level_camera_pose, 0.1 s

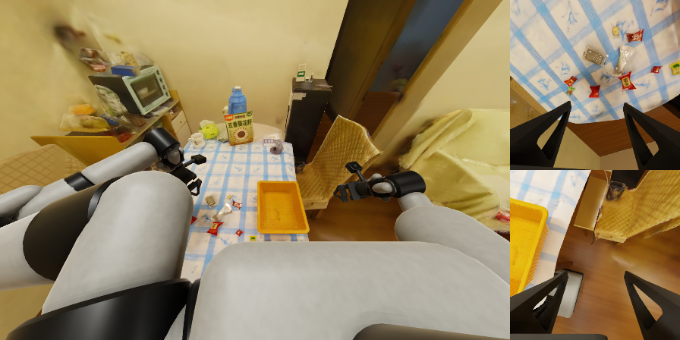R 392 514 364, -13 87 48, 97 0 25, 89. L -260 463 342, 5 100 6, 82 -1 -57, 81. Base. Camera 661, 0 72 69, 100 0 0
R598629341487587548597500525089 L435616336505600506582499443081 B500500500

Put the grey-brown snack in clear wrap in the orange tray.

R598629341487586548597500525089 L436618337506600506580499440075
